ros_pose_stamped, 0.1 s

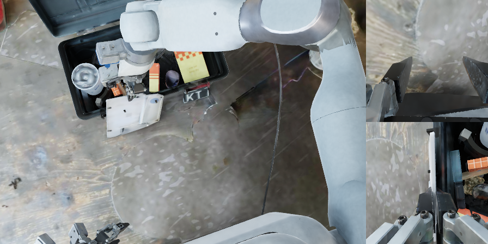R 436 54 197, -23 28 -93, 97 -3 -24, 4. L 122 195 87, 9 -54 -84, 54 -68 50, 60. Camera 156 9 1358, 15 -5 -99, -34 -94 0
right_pose: {position: {x: 0.4362, y: 0.0538, z: 0.1967}, orientation: {x: -0.718, y: -0.671, z: -0.014, w: 0.183}}
right_gripper: {position: 0.0040}
left_pose: {position: {x: 0.1221, y: 0.1947, z: 0.0873}, orientation: {x: 0.917, y: 0.281, z: -0.037, w: 0.281}}
left_gripper: {position: 0.0597}

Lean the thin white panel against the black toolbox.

right_pose: {position: {x: 0.4341, y: 0.0527, z: 0.1924}, orientation: {x: -0.718, y: -0.672, z: -0.011, w: 0.183}}
right_gripper: {position: 0.0000}
left_pose: {position: {x: 0.1219, y: 0.1948, z: 0.0872}, orientation: {x: 0.917, y: 0.281, z: -0.036, w: 0.281}}
